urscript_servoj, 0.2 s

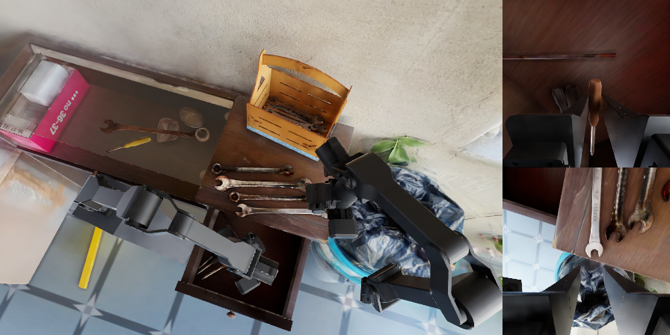R joints -51 84 59 -66 0 -62, 163 -223 92, -2 -1 -100, 95 30 -2, 26. L joints 3 141 91 -47 -1 -53, -30 -6 -104, 2 13 -99, -67 -74 -11, 13. Camera -97 -82 881, 35 11 -93, 31 -95 0
servoj([-0.8979, 1.4576, 1.0268, -1.1602, -0.0053, -1.0774]) # right
rq_move(178) # right
servoj([0.0460, 2.4594, 1.5821, -0.8246, -0.0107, -0.9202]) # left
rq_move(218) # left

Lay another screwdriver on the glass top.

rq_move(177) # right
servoj([0.0453, 2.3634, 1.6269, -0.9627, -0.0106, -0.9160]) # left
rq_move(255) # left
